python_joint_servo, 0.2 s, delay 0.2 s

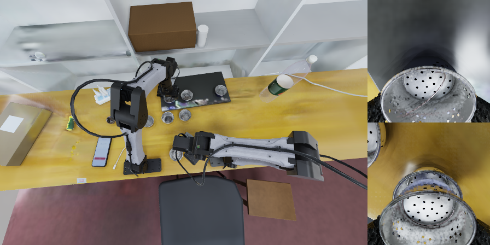R joints 74 71 43 -62 0 31, 46 -59 73, -1 -1 -100, 68 -74 0, 74. L joints -23 125 100 -66 0 -11, 383 64 55, -1 0 -100, -22 -97 0, 74. Camera 0 0 700, 32 -1 -95, -9 -100 -2
right.servo_j([1.299, 1.245, 0.753, -1.081, -0.008, 0.545])
right.gripper.move(0.074)
left.servo_j([-0.409, 2.183, 1.753, -1.145, 0.000, -0.197])
left.gripper.move(0.074)

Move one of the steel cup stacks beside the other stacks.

right.servo_j([1.301, 1.261, 0.743, -1.059, -0.008, 0.562])
right.gripper.move(0.068)
left.gripper.move(0.067)
